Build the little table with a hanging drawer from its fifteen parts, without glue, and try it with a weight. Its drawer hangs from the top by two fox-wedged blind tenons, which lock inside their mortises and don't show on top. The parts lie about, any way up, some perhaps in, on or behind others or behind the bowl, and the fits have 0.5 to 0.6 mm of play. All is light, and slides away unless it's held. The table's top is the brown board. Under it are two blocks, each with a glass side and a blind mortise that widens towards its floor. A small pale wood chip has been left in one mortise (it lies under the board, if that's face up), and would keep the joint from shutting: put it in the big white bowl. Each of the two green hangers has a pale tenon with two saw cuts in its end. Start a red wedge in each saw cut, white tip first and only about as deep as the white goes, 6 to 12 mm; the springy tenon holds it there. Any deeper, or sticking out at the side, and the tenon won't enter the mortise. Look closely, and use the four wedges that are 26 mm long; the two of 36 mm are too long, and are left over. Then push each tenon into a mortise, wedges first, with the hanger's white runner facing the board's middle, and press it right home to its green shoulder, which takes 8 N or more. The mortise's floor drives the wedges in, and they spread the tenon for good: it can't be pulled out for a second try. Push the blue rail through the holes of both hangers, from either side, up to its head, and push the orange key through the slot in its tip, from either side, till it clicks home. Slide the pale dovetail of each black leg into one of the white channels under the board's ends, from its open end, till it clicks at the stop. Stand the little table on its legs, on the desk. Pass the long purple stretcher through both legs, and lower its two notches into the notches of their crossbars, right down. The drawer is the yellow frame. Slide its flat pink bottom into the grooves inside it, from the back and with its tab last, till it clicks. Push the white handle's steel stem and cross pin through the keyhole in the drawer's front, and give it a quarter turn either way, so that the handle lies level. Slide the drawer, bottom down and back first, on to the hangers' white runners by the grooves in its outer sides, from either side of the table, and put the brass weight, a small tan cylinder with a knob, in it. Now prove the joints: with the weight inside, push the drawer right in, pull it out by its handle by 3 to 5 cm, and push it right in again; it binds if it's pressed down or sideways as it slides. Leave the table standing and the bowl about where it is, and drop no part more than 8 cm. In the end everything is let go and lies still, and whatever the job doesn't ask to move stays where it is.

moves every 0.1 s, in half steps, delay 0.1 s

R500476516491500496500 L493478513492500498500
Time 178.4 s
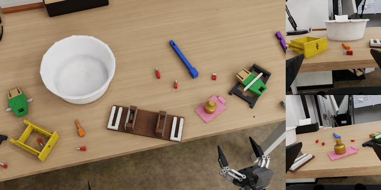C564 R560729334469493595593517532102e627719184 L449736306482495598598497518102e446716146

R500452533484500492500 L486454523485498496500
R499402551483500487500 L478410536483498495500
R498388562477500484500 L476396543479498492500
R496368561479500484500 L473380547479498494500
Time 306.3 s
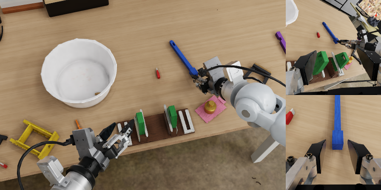C564 R540746395464566566587500549035e635681286 L487703335544534583574434487066e393657209

R497522510
R499516502e496490507
R498512499e498486508
R500504500500500500464
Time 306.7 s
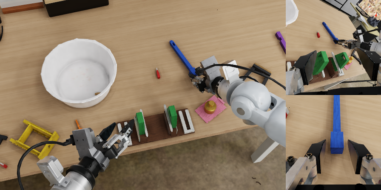C564 R539749397464566566588500548035e633681288 L487703335544534583574434487066e393657209

R499500502500500500464
R499504498498500499477
R501504498500500500482
R499504498500500500482
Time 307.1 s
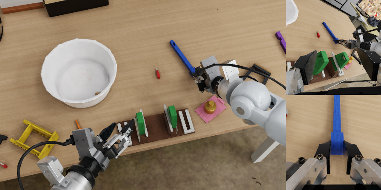C564 R539749398464566566588500548018e633680289 L487703335544534583574434487066e393657209

R501504498500500500482
R501504498
hold
hold
hold
R501504498
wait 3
R501472496 L506502502502512509505
R503442495502498499490 L510506503502522517505
R519418476525484492490 L510508511504532526500
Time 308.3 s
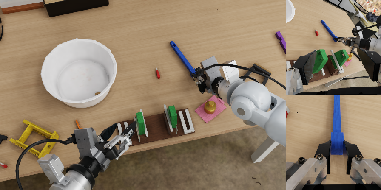C564 R539748396464567565588499548018e635679287 L489704335548535580576438482068e393657209

R532408457543472485490 L515510512504542532500
R541430430547466479490 L512510518503544534500
R534436424551464480490 L513510520503542534500
R538446425549466478490 L519514524503542534500
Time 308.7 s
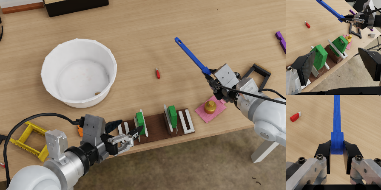C564 R547731388457549576575472560018e648672275 L494707336561547564579457456070e394653217

R539460423547466477490 L523518523503544534500
R534466433549466480490 L528522528503544534500
R535478439547466479490 L531526531503544534500
R529494452547468477490 L539530533503544534500
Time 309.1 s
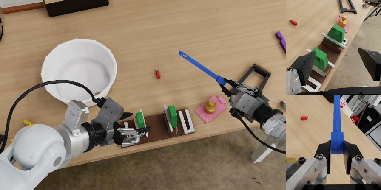C564 R554720373443526578551437559018e659665260 L500712339566562543567477430070e400648233

R528502464547468477490 L540536537503544534500
R525518476547468477490 L542538538502542532500
R526524488549472478490 L541538540502540532500e598442600
R519532492547472477490 L536532534503534528500e598444584
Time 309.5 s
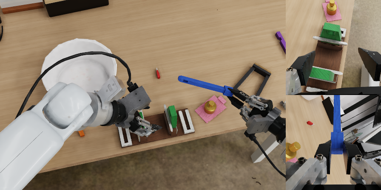C564 R556720364426509567525412539018e661664255 L510720344561576522544492410070e415641254

R514532493547470477490 L527528532504530526500
R515526498540474482490 L516524525503522519500
R516524502533480484490e487532519 L516516519502516515500
R512516503528486489490e488526513 L506508510500508508500
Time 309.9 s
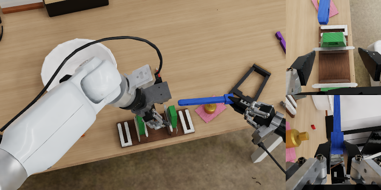C564 R557725361414501551505401511018e658668260 L516725349551585512525499403070e431634267

R511510505520490493490 L502500507
R505506505510494494490 L497500503
R504502507 Le504488499
R501496504 Le504488499
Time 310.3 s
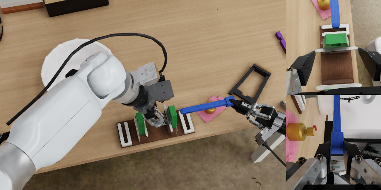C564 R559728360411500545500400500018e656672262 L517726350550586511523499403070e434633269

R501494504
R501494504
R499494504
R499494504
R499494504
R499496502
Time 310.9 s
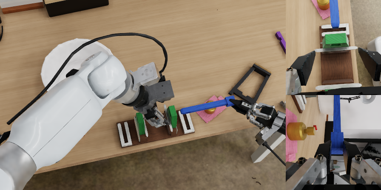C564 R559727360411500545499400500018e656671262 L517726350549586511523499403070e434632269

hold
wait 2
L512520503
L523538506
L524546502
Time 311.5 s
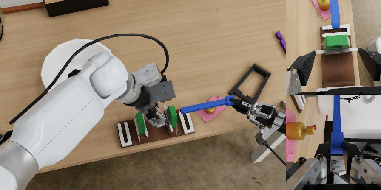C564 R559727361411500545500400500018e656671262 L518728350549586512523500403070e435633270

L519540505
L511526505
L506516502
L501508502
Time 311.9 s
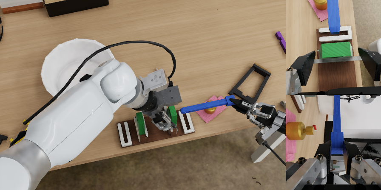C564 R559727361411500545500400500018e656671262 L522735351549586511523500403070e438637273

L501506502
L499502502502500501460
L498502501502498501460
L499502498500500500460
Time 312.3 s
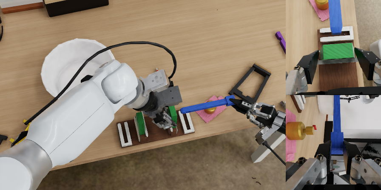C564 R559727361411500545500400500018e656671262 L522735351549586512523500403055e438637273

L498500499500500500460
L498500501500500500460
L498500501500500500460
L499500502
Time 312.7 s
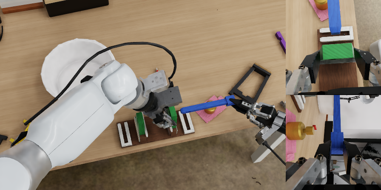C564 R559727361411500545500400500018e656671262 L522735351549586512523500403052e438637273

L499500502
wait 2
R494500498
R486500496499502502490
R481500493
R480502491
R487506493
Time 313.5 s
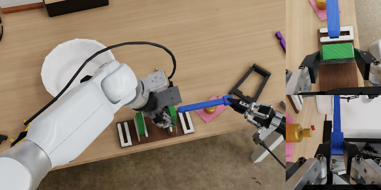C564 R557726361411499546500400499018e656672262 L522735351549586512523500403052e438637273

R489506493
R487506494
R487506493
R487506493
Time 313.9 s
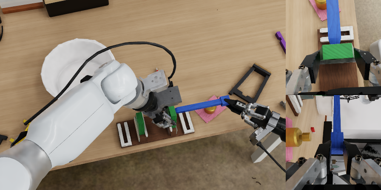C564 R555726360411499546500400499018e656672263 L522735351549586512523500403052e438637273

R487506494
R487506493
R491504494
R495504495
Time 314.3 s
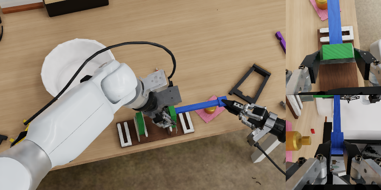C564 R553727360411500546500400499018e656672263 L522735351549586512523500403052e438637273

R497504495
R497504495
R497504495
R497504497
R497502497
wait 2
